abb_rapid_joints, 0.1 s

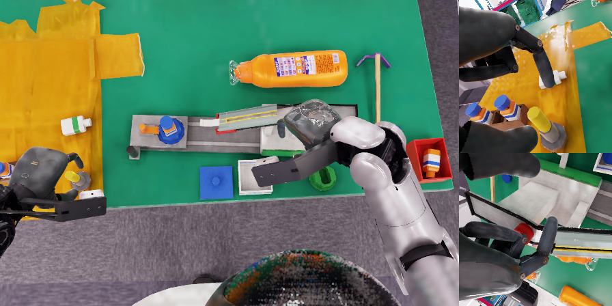R joints -28 -11 26 -112 36 74 25, 360 -114 195, -5 15 -99, 88 48 3, 44, tips 26 117 127, 35 132 154, 23 95 76, -2 102 77, -25 106 74. L joints 12 50 -5 -116 -34 -29 5, 308 335 133, 6 -16 -99, -98 16 -9, 45, tips 48 -119 121, 48 -137 149, 20 -97 66, 0 -104 68, -17 -108 66. Camera 145 9 985, 24 0 -97, -1 -100 0
T_ROB_R: MoveAbsJ [-27.6,-10.7,25.9,-111.6,36.4,74.3,24.7], vmax, fine, tool0;
T_ROB_R: g_MoveTo 44.0;
T_ROB_R: Set_thumb [25.6,117.1,126.8];
T_ROB_R: Set_index [34.7,131.9,154.0];
T_ROB_R: Set_middle [22.7,95.4,75.8];
T_ROB_R: Set_ring [-2.4,101.6,77.4];
T_ROB_R: Set_little [-24.8,105.6,74.0];
T_ROB_L: MoveAbsJ [12.0,49.6,-4.7,-116.4,-34.4,-28.8,5.3], vmax, fine, tool0;
T_ROB_L: g_MoveTo 44.8;
T_ROB_L: Set_thumb [48.1,-119.1,120.8];
T_ROB_L: Set_index [48.5,-136.9,148.8];
T_ROB_L: Set_middle [20.3,-97.4,66.0];
T_ROB_L: Set_ring [0.2,-104.3,67.6];
T_ROB_L: Set_little [-16.5,-108.3,65.7];

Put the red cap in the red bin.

T_ROB_R: MoveAbsJ [-38.4,-16.0,25.5,-103.1,34.1,73.9,16.7], vmax, fine, tool0;
T_ROB_R: g_MoveTo 50.7;
T_ROB_R: Set_thumb [25.6,116.6,127.4];
T_ROB_L: g_MoveTo 49.8;
T_ROB_L: Set_thumb [48.0,-119.3,120.6];
T_ROB_L: Set_index [48.4,-136.1,148.5];
